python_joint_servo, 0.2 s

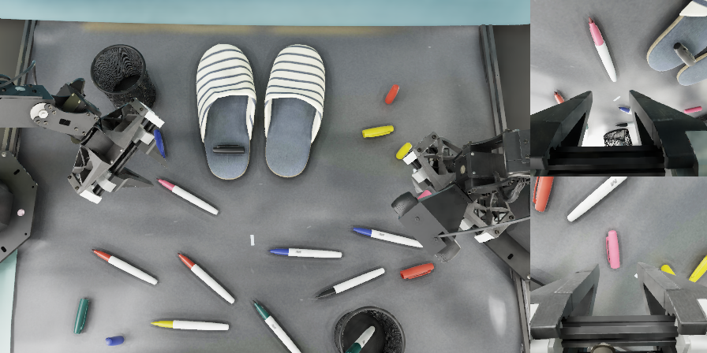R joints -1 -29 53 0 58 -44, 8 -258 107, 1 13 -99, 74 66 9, 33. L joints 20 -14 53 -34 31 -90, 49 159 92, -13 -48 -87, 74 -63 24, 31. Camera -159 -21 784, 28 1 -96, 2 -100 -1
right.servo_j([-0.024, -0.503, 0.933, -0.006, 1.007, -0.760])
right.gripper.move(0.033)
left.servo_j([0.355, -0.247, 0.917, -0.596, 0.541, -1.565])
left.gripper.move(0.031)

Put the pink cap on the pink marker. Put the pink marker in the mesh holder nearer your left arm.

right.servo_j([-0.068, -0.444, 0.961, -0.008, 0.990, -0.805])
left.servo_j([0.371, -0.195, 0.907, -0.611, 0.556, -1.632])
left.gripper.move(0.032)
